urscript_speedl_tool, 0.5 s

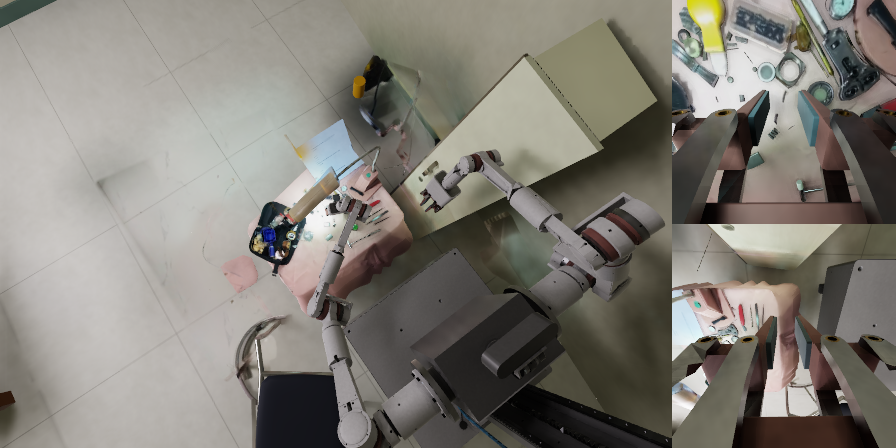R 311 1153 344, -8 100 -5, 58 1 -82, 19. L 4 1395 392, -10 98 19, 97 6 22, 30. Camera 1436, 0 97 24, 100 0 0

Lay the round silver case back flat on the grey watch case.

speedl(in_tool([0.000, 0.000, 0.000, 0.00, 0.00, 0.00]), a=5) # right
rq_move(190) # right
speedl(in_tool([0.029, -0.030, 0.025, 0.20, 0.11, -0.87]), a=5) # left
rq_move(162) # left
